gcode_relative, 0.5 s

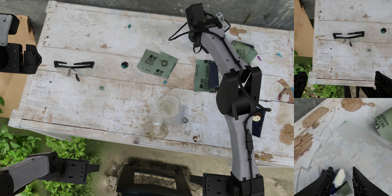R 566 -219 22, 41 -48 -78, -75 -66 2, 29. L 275 355 302, 45 0 -89, 1 -100 0, 94. Camera 41 9 806, 30 2 -95, 10 -99 1

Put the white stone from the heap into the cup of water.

T1 G91 G1 X0.0 Y-0.6 Z0.4 A0.1 B-0.2 C-0.5 S24.0
